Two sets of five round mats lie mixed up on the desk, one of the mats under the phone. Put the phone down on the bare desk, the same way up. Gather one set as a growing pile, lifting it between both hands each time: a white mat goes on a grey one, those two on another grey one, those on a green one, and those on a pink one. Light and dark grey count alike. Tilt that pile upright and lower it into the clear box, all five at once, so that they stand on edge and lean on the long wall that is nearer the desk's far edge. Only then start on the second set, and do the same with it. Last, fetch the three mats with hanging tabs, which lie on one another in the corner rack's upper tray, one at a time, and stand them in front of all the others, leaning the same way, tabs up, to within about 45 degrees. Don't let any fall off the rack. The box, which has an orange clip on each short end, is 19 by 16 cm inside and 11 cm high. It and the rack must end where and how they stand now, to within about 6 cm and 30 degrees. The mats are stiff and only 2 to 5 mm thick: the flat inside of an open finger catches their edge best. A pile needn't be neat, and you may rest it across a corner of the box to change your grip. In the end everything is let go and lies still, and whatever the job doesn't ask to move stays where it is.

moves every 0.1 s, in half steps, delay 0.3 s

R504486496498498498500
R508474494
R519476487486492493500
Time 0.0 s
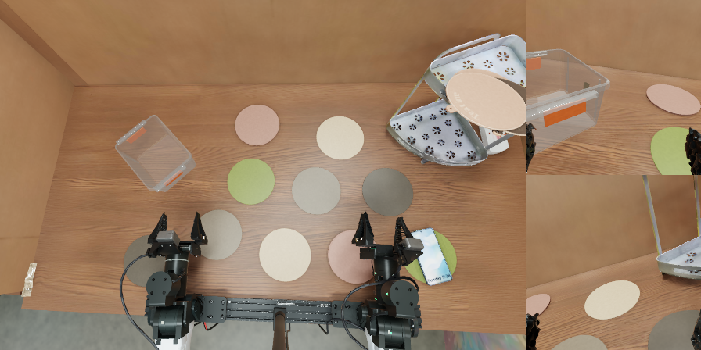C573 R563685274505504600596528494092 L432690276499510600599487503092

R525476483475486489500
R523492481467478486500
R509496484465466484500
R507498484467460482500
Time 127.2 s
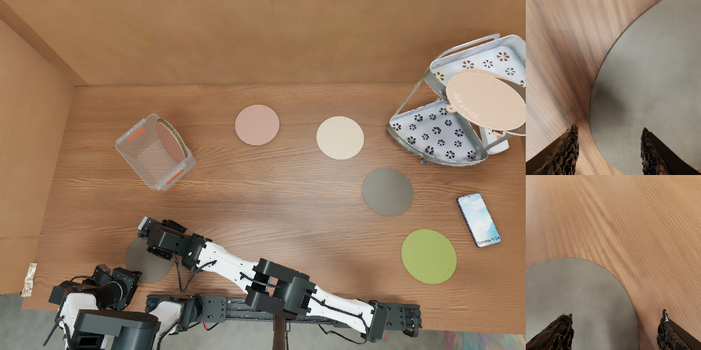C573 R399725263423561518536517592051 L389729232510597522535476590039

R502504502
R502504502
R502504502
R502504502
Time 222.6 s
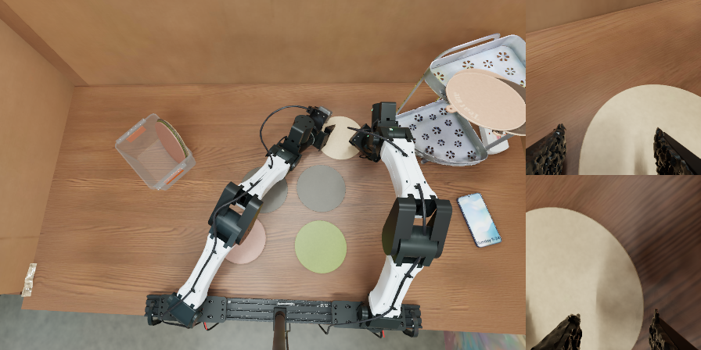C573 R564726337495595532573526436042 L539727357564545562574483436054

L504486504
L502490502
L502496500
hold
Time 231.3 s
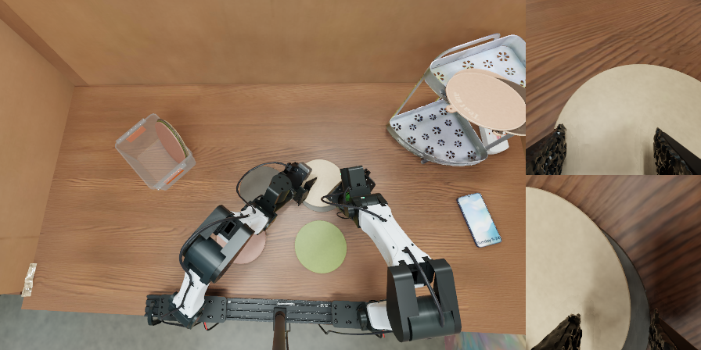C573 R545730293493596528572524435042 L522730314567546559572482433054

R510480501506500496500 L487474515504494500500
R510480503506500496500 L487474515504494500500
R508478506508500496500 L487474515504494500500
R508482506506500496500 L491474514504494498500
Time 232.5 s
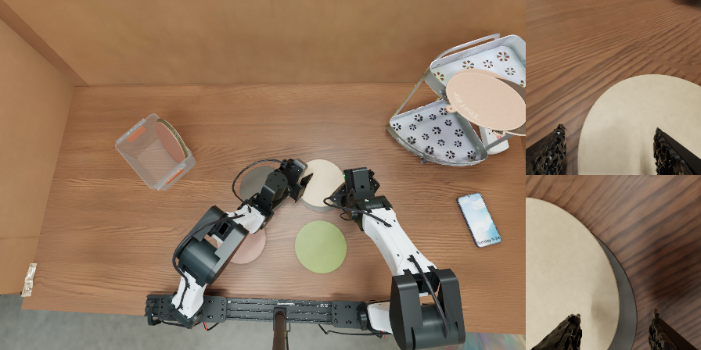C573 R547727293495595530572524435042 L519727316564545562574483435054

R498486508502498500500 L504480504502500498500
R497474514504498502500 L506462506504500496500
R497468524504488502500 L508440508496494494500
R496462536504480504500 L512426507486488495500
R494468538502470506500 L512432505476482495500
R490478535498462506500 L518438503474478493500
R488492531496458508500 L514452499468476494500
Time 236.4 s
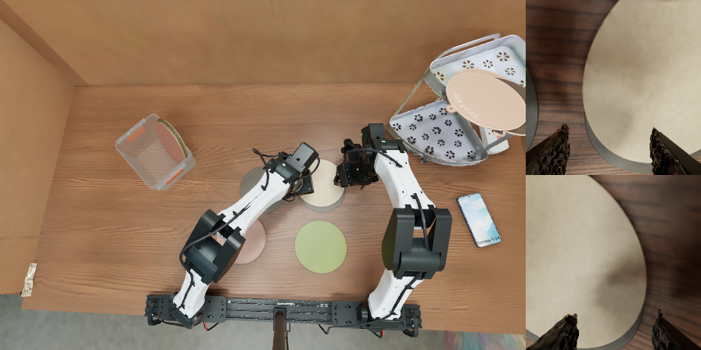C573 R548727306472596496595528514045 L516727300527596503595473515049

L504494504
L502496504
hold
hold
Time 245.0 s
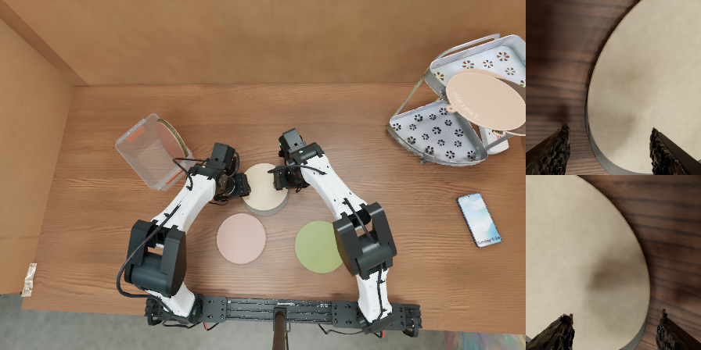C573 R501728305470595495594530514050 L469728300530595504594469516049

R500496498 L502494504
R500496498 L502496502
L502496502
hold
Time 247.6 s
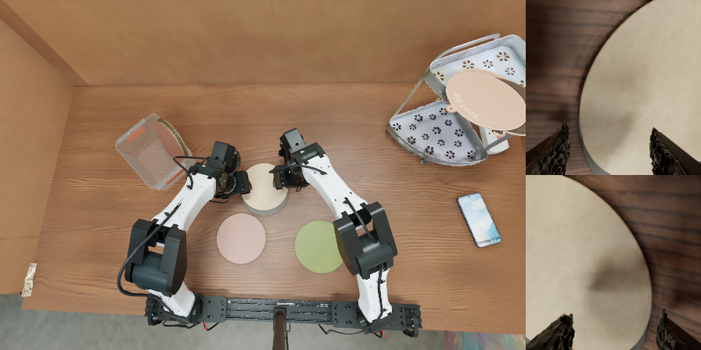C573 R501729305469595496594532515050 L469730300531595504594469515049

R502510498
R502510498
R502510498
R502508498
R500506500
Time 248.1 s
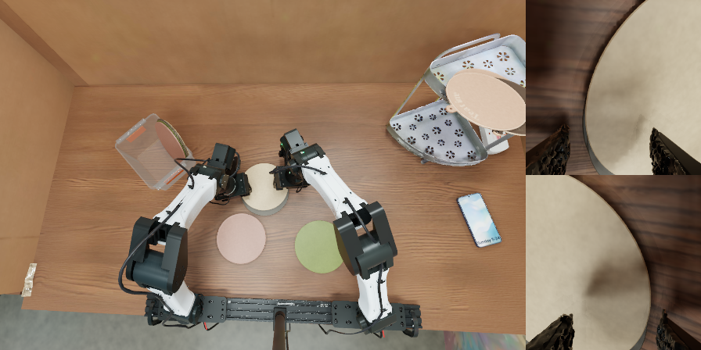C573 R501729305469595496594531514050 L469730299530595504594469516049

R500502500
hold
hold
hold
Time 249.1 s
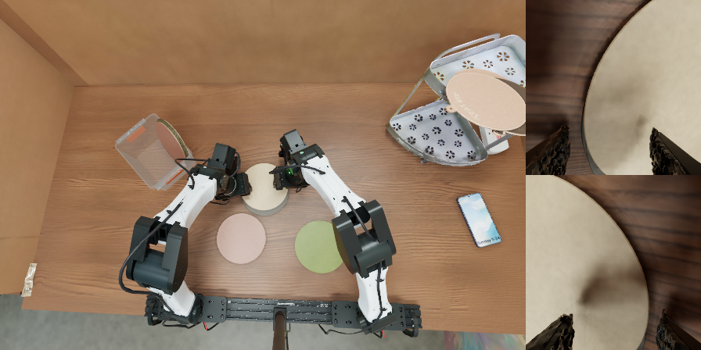C573 R501731305469595496594531513050 L470731300531595505594469515049

R480510491 L522510497498500498500
R473510489496496502500 L526508497
R467508488496494504500 L526508495496500494500
R461508488494494508500 L530508494496502492500
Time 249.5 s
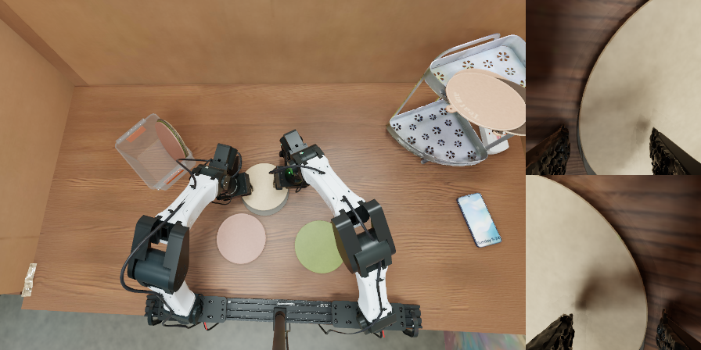C573 R501731306469595496594531512050 L471731300530595506594469515049

R459506486495492512500 L536506496495504488500
R457504486493492514500 L542504496495506484500
R453496484493492518500 L548496498497508480500
R447486485493490520500 L554488499499510476500
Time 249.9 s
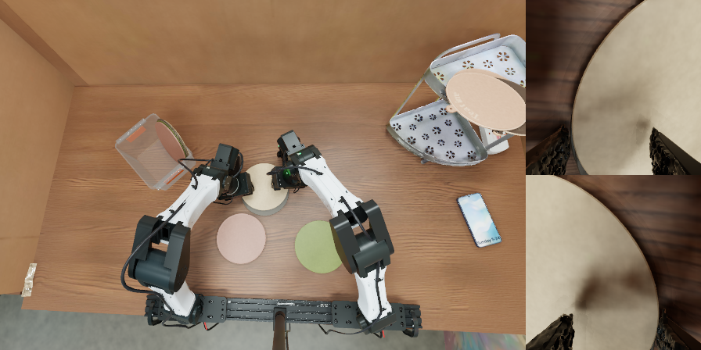C573 R499731305468595497594532513050 L471731301530595506594469516049

R441476483493488524500 L562478501499510472500
R431464484495488528500 L570466504500512470500
R429448484498488530500 L572452506504512468500
R427434484498486532500 L577438508506514466500
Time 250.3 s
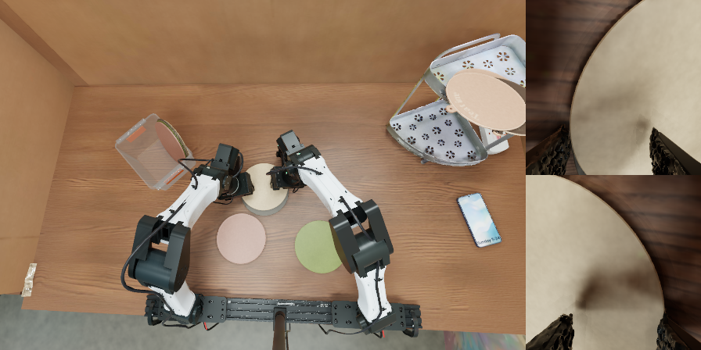C573 R498731305468595496594532513051 L471731301531595506594469516049

R427420484500486532500 L577426510506512466500
R425406486502486534500 L575412512508512468500
R429404486504488534500 L575404512510512469500
R435400483504488534500 L577396514512510469500
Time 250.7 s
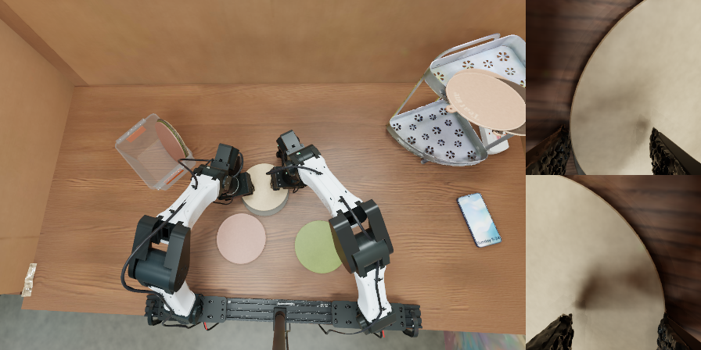C573 R499731304469595494594532513051 L472731299532595504593468516049

R447398475506488534500 L583394508514508469500
R456394468506488534500 L588396499514506469500
R470410455506488534500 L601410485512504469500
R477428443502486534500 L609426468509504472500
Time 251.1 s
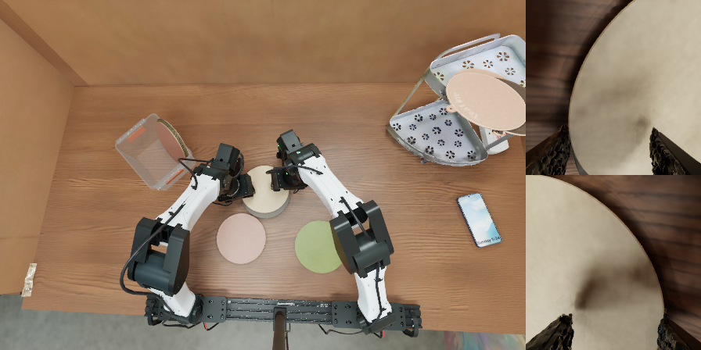C573 R499728303469595493594531513051 L472728297532595502594468516049

R477442435502486534500 L612444452505504472500
R475446433502486534500 L613452446503502474500
R477442433504486536500 L615448444503502472500
R479438433504488538500 L619442446503502472500
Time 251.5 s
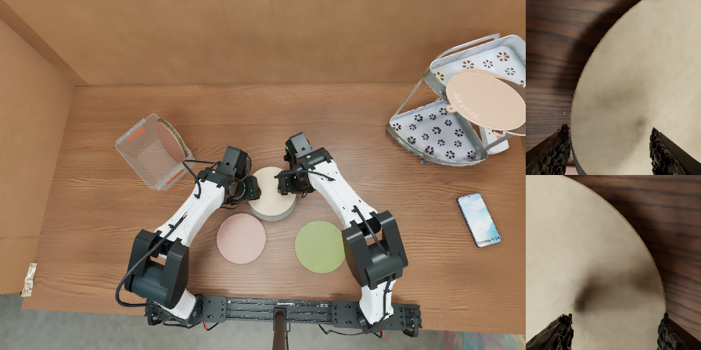C573 R508726296470595494594530513052 L480724292532595504594468515049

R483438433504488538500 L619438444502500470500
R484440431504486538500 L621438442504500470500
R484444431504486540500 L621438440504500470500
R486448431504486540500 L619438440502500470500
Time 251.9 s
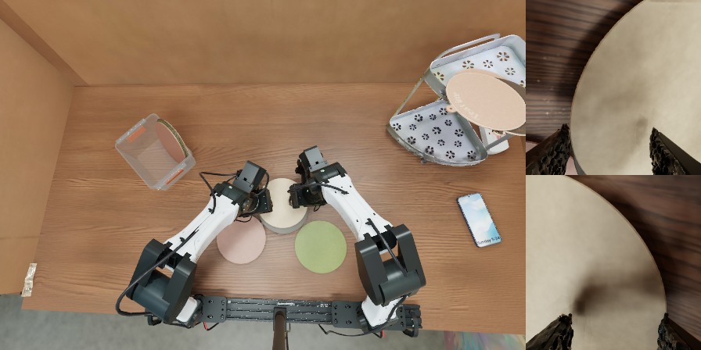C573 R516726288471596494595529513052 L489725284530595504594469515049

R467448450504486540500 L602438459502500470500
R467450450504486542500 L600438461502498470500
R473452443504486542500 L604436457504498470500
R471452445502488542500 L602436459504500470500
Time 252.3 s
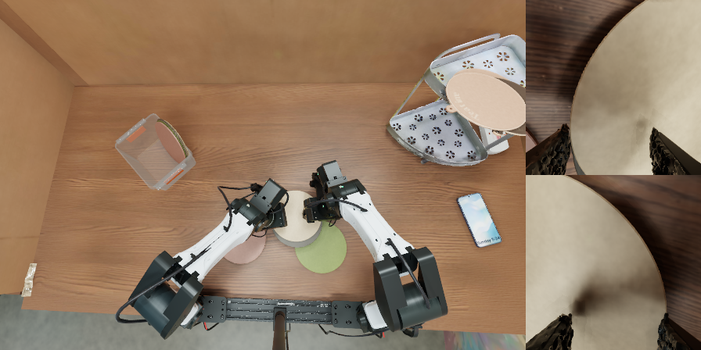C573 R526726277472596494595528513052 L499725273530595504594470516049

R473454445502488542500 L606434459504500470500
R479456441502490542500 L612434456504500470500
R477458441502490540500 L608434458504500470500
R475462445502492540500 L608442456503502472500
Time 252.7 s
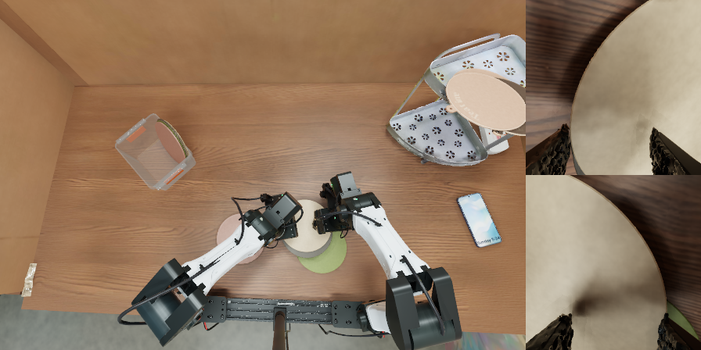C573 R533726270472596495595528514052 L506725266530595505594470517049

R477466447504494542500 L610448458505502472500
R474478455502496540500 L602464463503504474500
R462488466502496540500 L589480471501506476500
R459496482502496534500 L562492489501504482500
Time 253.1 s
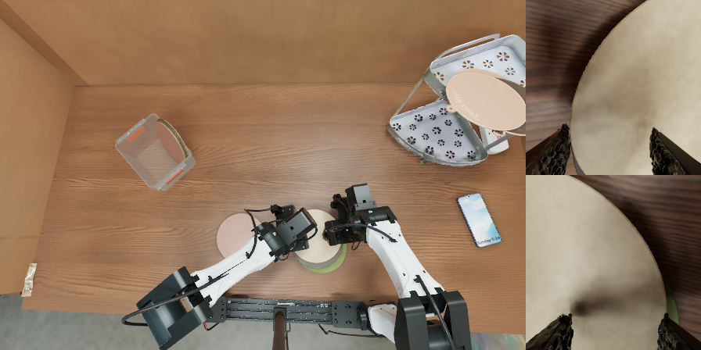C573 R541726261472596495595528514052 L514725257531595505594469515049

R464498492501496528500 L542496496501502486500
R458490496501496528500 L536488500501502486500
R468488500501496522500 L522486501501500490500
R478488501501496518500 L512488499502500494500
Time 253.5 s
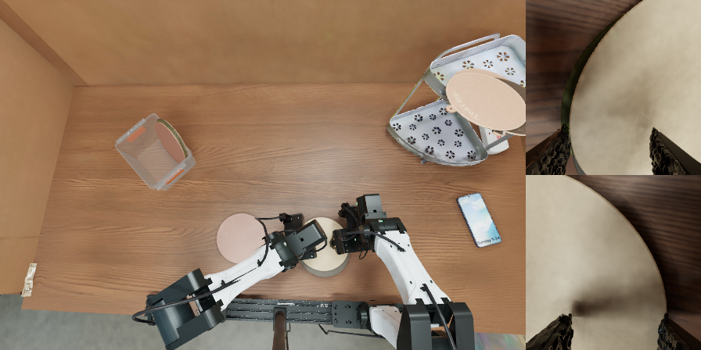C573 R544729259473596495595528513052 L517729254531595504594469515049

R486490503503496516500 L504490500502500496500
R490490505503498512500 L498490500502498498500
R496490506504498508500 L496492500
R500492506504498504500 L490494501502498500500
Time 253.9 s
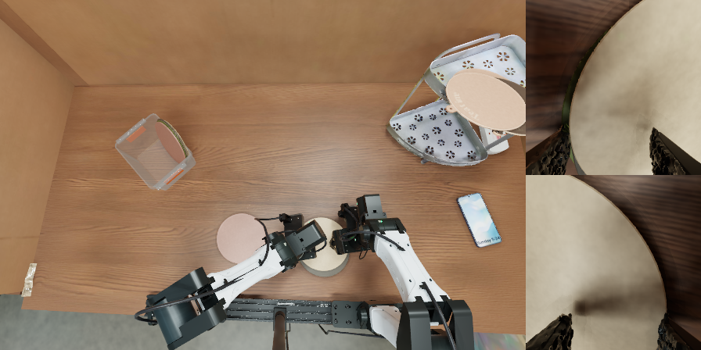C573 R543730258471596494594530515052 L516730254530595504594469515049

R500492506 L494490500
R504486506502502506500 L498476502502498494505
R508480508502504508500 L498466504503498490505
R505480510502504508500 L500466504503498490500
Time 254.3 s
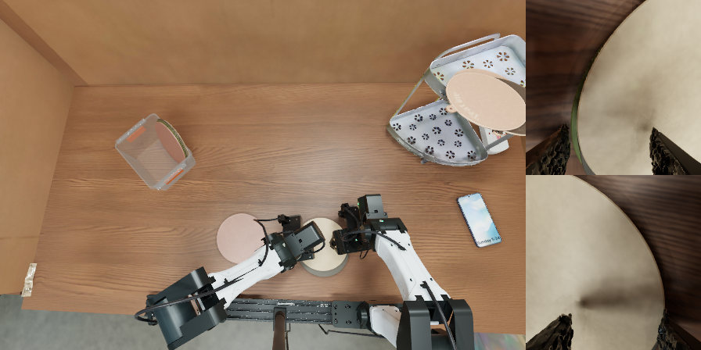C573 R544730259471595495594530516052 L515731253529596503594470515049

R499482512504500508500 L504468506503500490500
R493482514506498508500 L506474506504500492500
R493482514506500508500 L504478506504500494500
R493482514506500508500 L504478506504500494500
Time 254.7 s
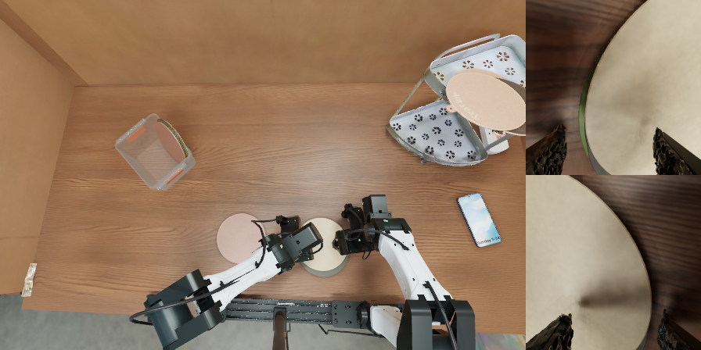C573 R546730258470595494594530513052 L514729253531595504594469515053

R493482514506500508500 L506476506504500492500
R495484514506500506500 L504480506502500494500
R497488512506500504500 L502490504
R498490506
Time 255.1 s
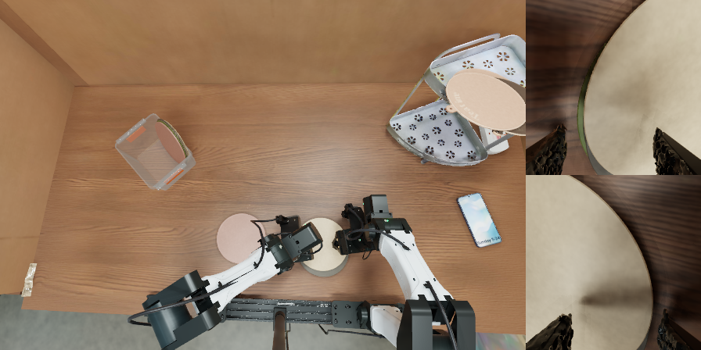C573 R545729259468595495594532514052 L514728254533594505593467515053

R500494504
R500496502
hold
hold
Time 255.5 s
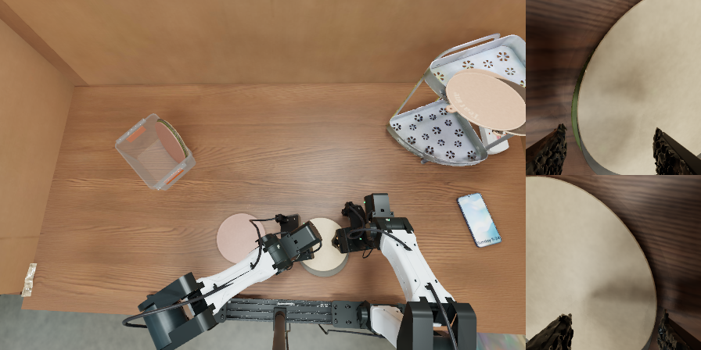C573 R545728260467594497593533514052 L515727254534594505593466515053

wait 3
R502504498 L498504498
R502510496498500500500 L496510496
R502514492 L494516496
R503518490 L492520494500500502500
R503522486494500500500 L492522492
R501522482492500500500 L494520494
R501520480492498500500 L494516494
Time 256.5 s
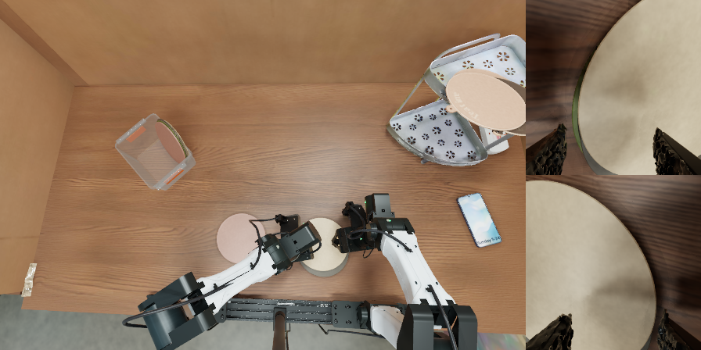C573 R545727260467594498593533515052 L514728254534594505593466514053

R501520480492498500500 L494514494
R501520478490500501500 L494514496
R499520478490500501500 L496514496
R499520478490500499500 L496512496
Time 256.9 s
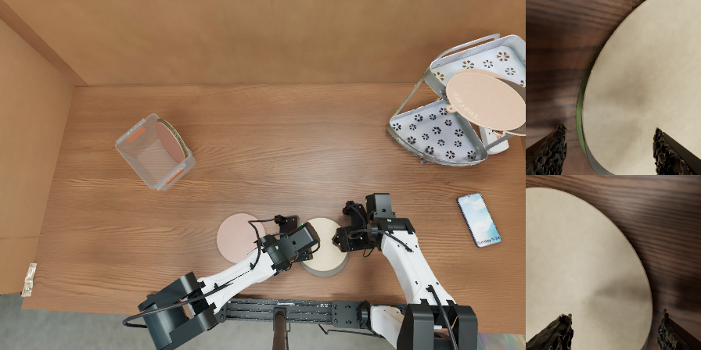C573 R545727261467594499593533515052 L514728253534594505593466514053

R499516484492500500500 L496512496
R500510492 L496510496
R500506496 L498510498
L498508498
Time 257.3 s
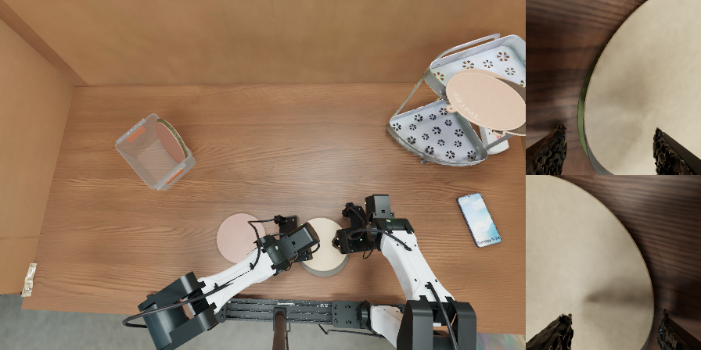C573 R545730258467594495593534514052 L514729253534594505593466514053

L498506498
hold
hold
hold
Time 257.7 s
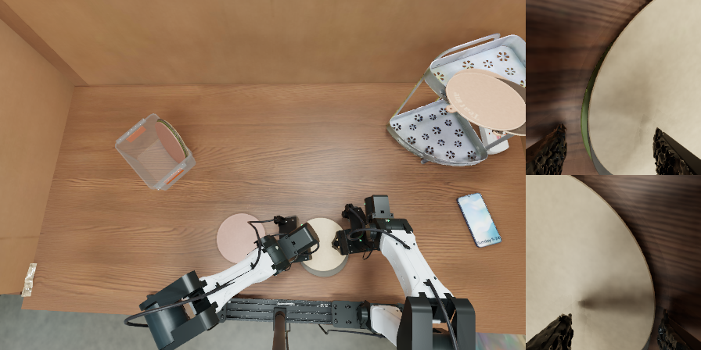C573 R545730258467594494593534514052 L513730253533594505593466515053

R494504500 L506506500498498502500
R488510499500502500500 L512512499
R486510497 L514510501
R484508493 L518508503
R482508491 L522510503
R477510489 L522512501
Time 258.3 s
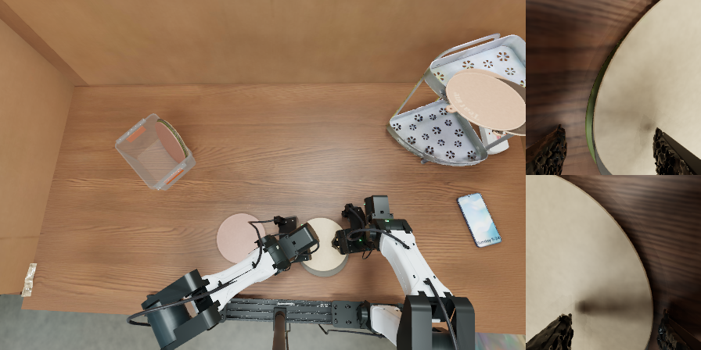C573 R545731259467594496593534512052 L513731253532595504593467515053

R477508487 L520512499
R475508485494498504500 L520510499498500500500
R473506483494498506500 L520510499498500498500
R471506481493496510500 L524510499500500496500
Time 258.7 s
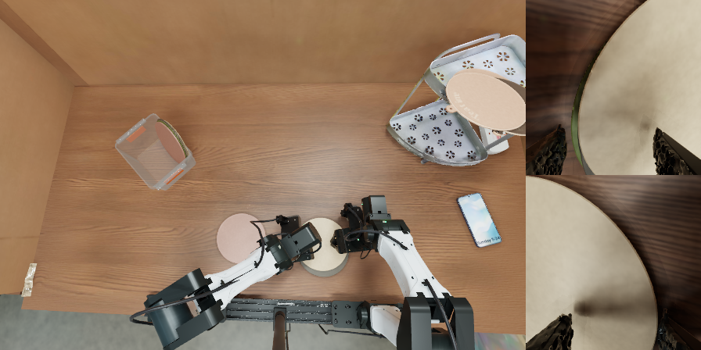C573 R544731260468595497594532512052 L516731254534594505593466515054

R465504480493496514500 L532508500500502494500
R461502480491496518500 L538506500499502490500
R453498478491496522500 L546498502501504486500
R447492479491496526500 L552490503501504484500
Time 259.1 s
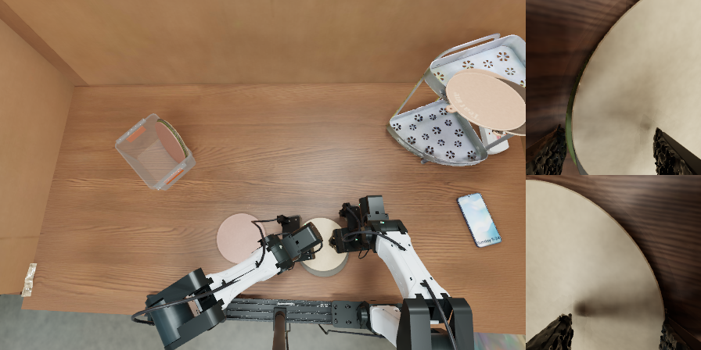C573 R543731260468595498594532512052 L516731254534594505593465515054

R443488481492494530500 L560478505503504480500
R437482483492494532500 L570464506503506476500
R435474485494494534500 L575446508505506474500
R435468489496494534500 L579430510505506472500
R436458493498494534500 L581414512506506470500
R436448495498496534500 L581400512506506470500
R432438501500498534500 L573394514508508468500
R427430512504500534500 L567390517508508468500
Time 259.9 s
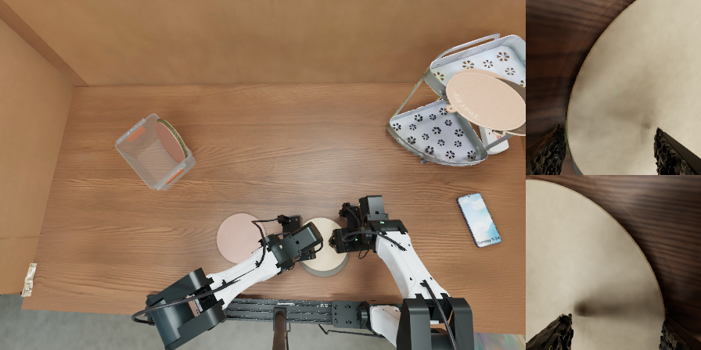C573 R543731258467594495594533511052 L516731253533594504593467515055

R413424517506502534500 L549388518508510468500
R401422519504504534500 L535388520510510465500
R385432520502504532500 L517400523510512465500
R369444517498504532500 L501418518508514466500
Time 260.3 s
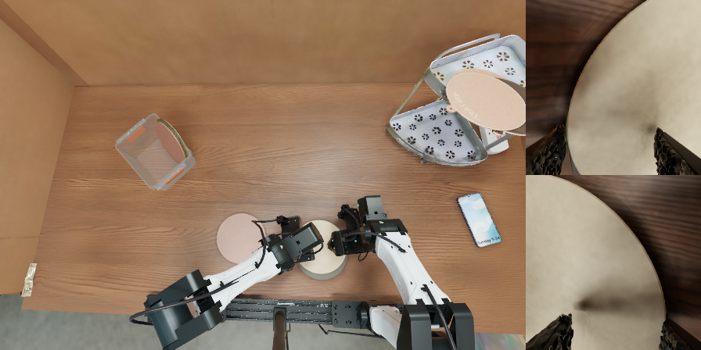C573 R540727257466594494593534511052 L514729252530595503594470515055

R356452507496502534500 L489432513506516466500
R350454508494502534500 L485436511506516466500
R376456504492502532500 L508436508506516466500
R374456504490502533500 L509436510506518466500
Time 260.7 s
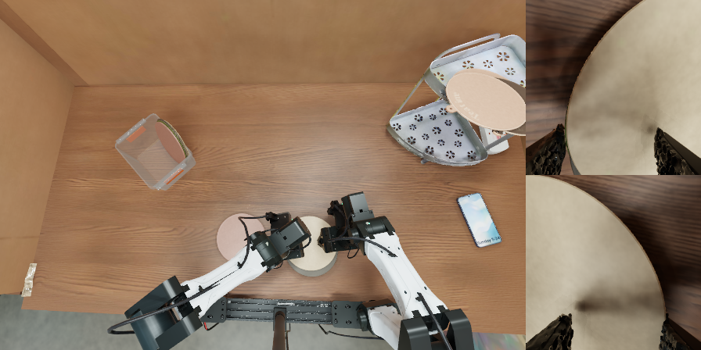C573 R528724260467594496594533512052 L502725255531595504594469514055

R366456507492500532500 L501438510506518466500
R368456507494498532500 L506438508506518466500
R368452505494496532500 L504440508506518466500
R360450503496496530500 L498442508506520464500
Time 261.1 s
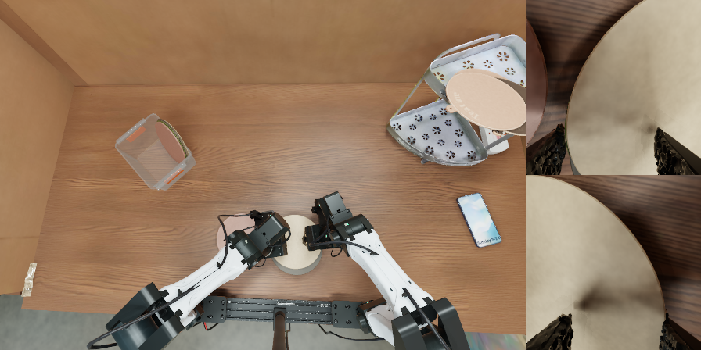C573 R518724261467594495594534511052 L491725257531595504594469514055

R364450503498494532500 L502442508506518464500
R362448503496494530500 L501446510506520464500
R358448501496494530500 L497448510506520464500
R370448501496492530500 L510448507506520464500
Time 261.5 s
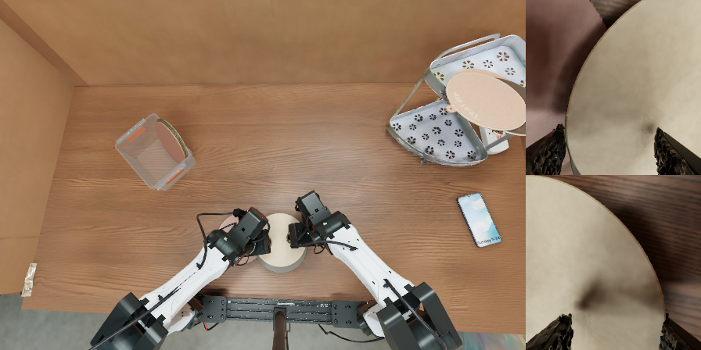C573 R508724262467594495594534511052 L481725258531595504594469514055

R370446499498492530500 L510448507508520464500
R362444499498492530500 L503450510508520464500
R350444498498490530500 L491454511508516464500
R348444496496490530500 L489456513508516464500
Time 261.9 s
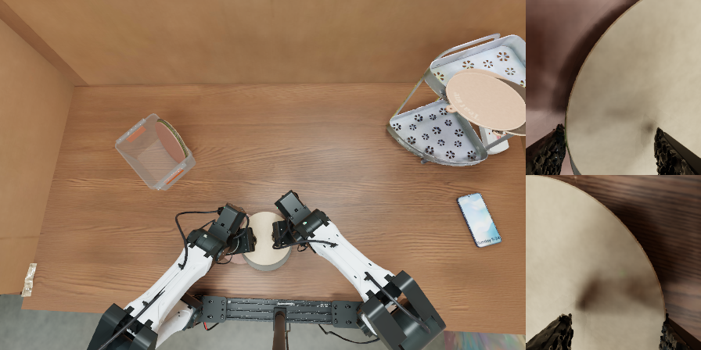C573 R497724264467594494594533511052 L470725259531595504594469513055

R355444493498490530500 L497458512508516464500
R361442491498490532500 L503460512508514464500
R383452486498490530500 L521470511508512462500
R397464483495490528500 L535482512508510462500
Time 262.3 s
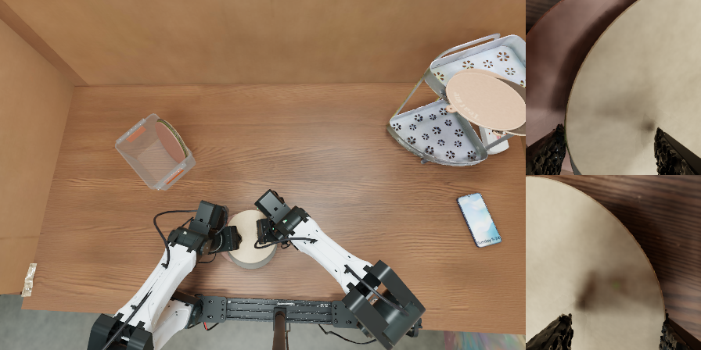C573 R484724266467594494593534512052 L458725260531595503594469516055

R427482486497492522500 L536494508506508470500
R449494489499492516500 L530500506503506478500
R472492491501494510500 L520496503503506484500
R488494491500496506500 L512492503503506488500
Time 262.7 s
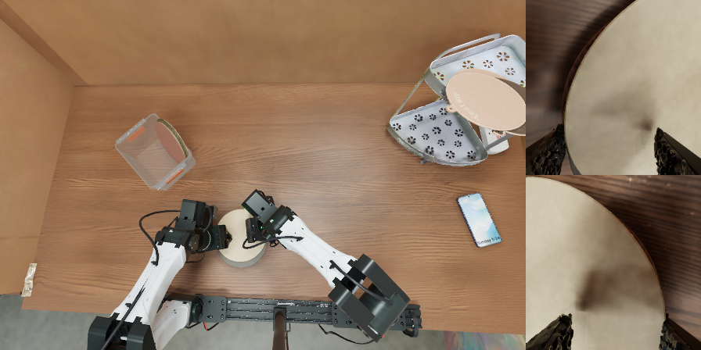C573 R480726266466594494593534512052 L454727261532595505593468515055

R497498490500496502500 L504490506504506492500
R506500494500498498500 L500492506504504496500
R508498498 L494494506504502500500
R520488499 L482484499502498500500
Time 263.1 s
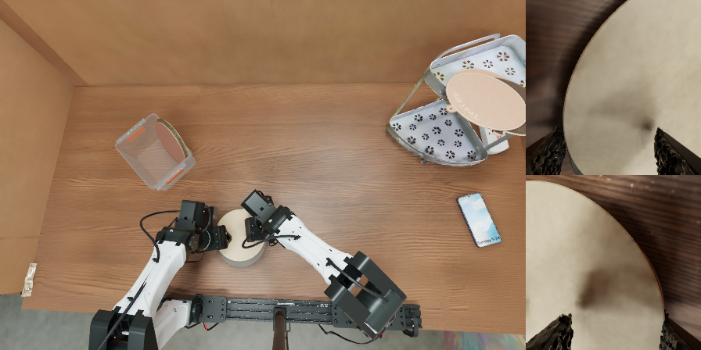C573 R480728266466594494593534513052 L454728261533594504593467513055

R530476498502498498500 L472474493500496500500
R522472501 L478474499
R508468508506500502500 L491476512510502499500
R500472506506500504500 L499480516510502499500
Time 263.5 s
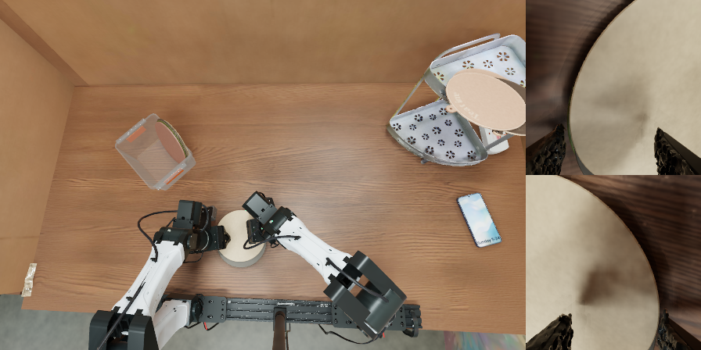C573 R483729265469595492594532513052 L451728258533595501593468517055

R500476506506500504500 L501480516508502500500
R500474506506500504500 L501482516508500500500
R500474506506500504500 L501482516508500500500
R500478506 L501482518508500500500
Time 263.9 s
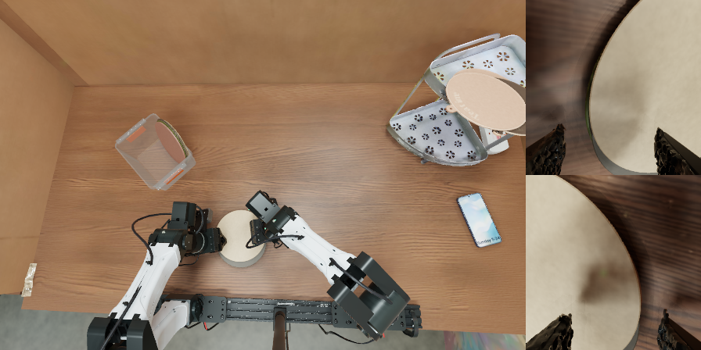C573 R484728265469595492594532513052 L450727258533595502593468516055

R500490504 L501486516506500500500
L501490512
L500496506
hold
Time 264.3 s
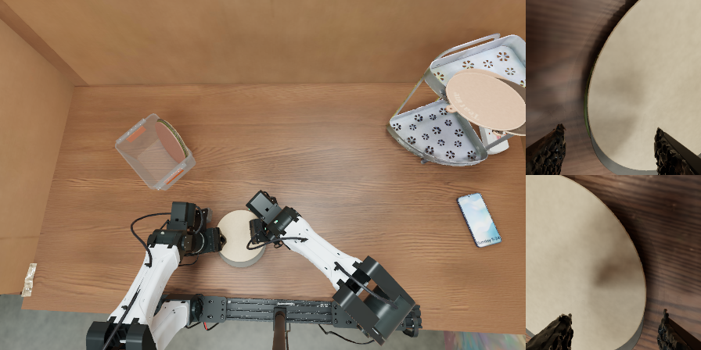C573 R483725265466594494593534514052 L450725260533594504593467515055

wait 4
R498482502504500502500 L500486506504500500500
R496464504508502506500 L501472512508500500500
R492460504521512511500 L501474512512502497500
R492466500529520515500 L500484508514504495500
